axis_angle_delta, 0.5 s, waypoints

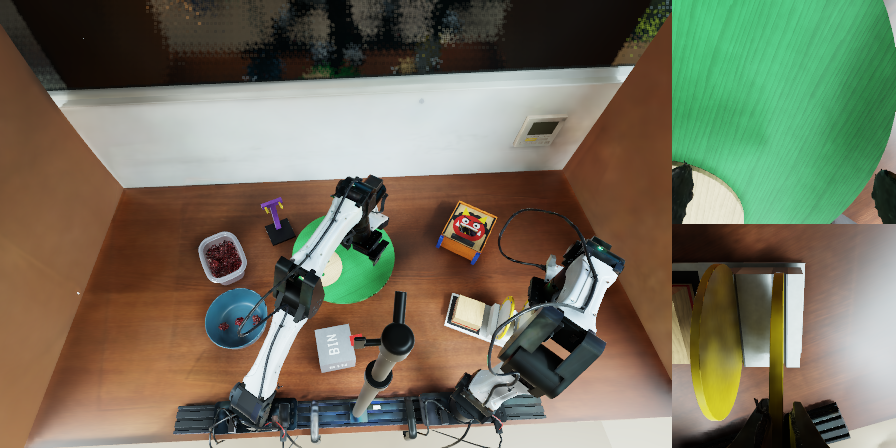R 191 -441 155, -4 1 -100, -42 -91 0, 5. L 377 -30 141, -8 -11 -99, -60 -79 13, 91. Camera -106 41 1012, 55 0 -83, -3 -100 -2

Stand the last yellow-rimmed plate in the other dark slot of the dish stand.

right position: 0.1 -0.2 -1.8; rotation: -0.36 0.91 -0.21 0.2; gripper: 0.0
left position: 0.0 0.0 0.0; gripper: 9.0
